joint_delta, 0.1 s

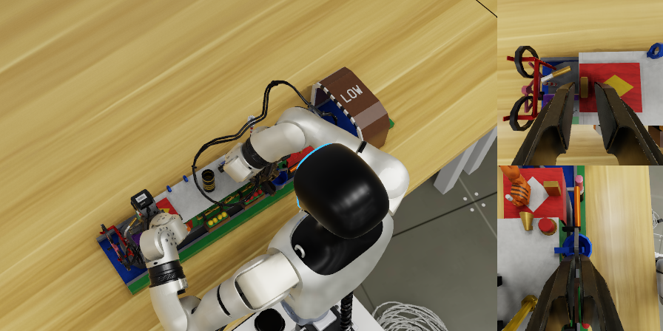R joints -108 2 130 19 -91 -64 -32, 245 -84 112, -1 -48 -88, -100 4 -1, 4. L joints -18 45 -8 -12 -89 68 50, 318 192 121, 59 -3 -81, -5 -100 0, 20. Camera -308 417 1554, 37 -29 -88, -62 -79 0

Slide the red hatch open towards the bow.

R498506493502504493503496 L500500500500500500500499
